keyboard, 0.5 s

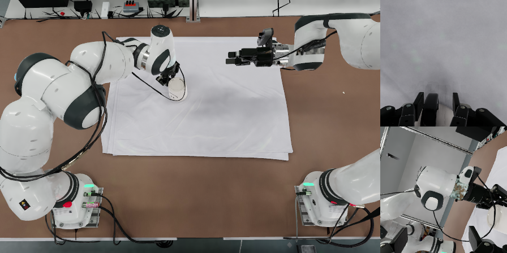R 136 739 572, -100 5 0, 5 93 37, 89. L -115 998 633, -1 100 2, 69 -1 72, 46. Camera 1035, -1 93 36, 100 1 0

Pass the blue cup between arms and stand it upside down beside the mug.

R> x1 L> a54 r81 w10 e1 x1
